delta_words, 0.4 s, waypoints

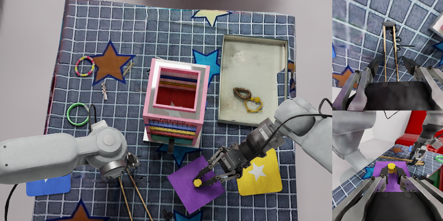R 83 1025 88, -78 40 -47, -51 1 86, 20. L -126 1141 126, 3 99 -10, 93 1 38, 62. Camera 1155, 0 96 27, 100 0 0

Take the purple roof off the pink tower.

R left 2 down 45 away 9 tipaway 1 ccw 1 close 20 L right 0 tipaway 0 open 1
